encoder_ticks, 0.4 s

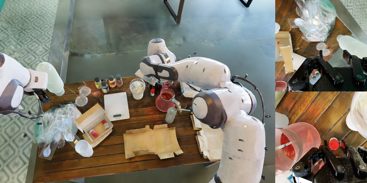R joints -5 49 25 -84 -14 113 65, 620 -111 50, -28 4 -96, 68 71 -17, 39. L joints -44 -34 53 -136 34 125 36, 483 419 322, 24 6 -97, 72 66 22, 58. Camera 44 9 1053, 50 -2 -87, -7 -100 -2
1988,2605,2331,1093,1890,3332,2784,39,1546,1667,2657,497,2439,3470,2460,58

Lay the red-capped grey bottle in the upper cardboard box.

1990,2604,2330,1093,1887,3334,2788,0,1546,1667,2657,497,2439,3470,2460,58
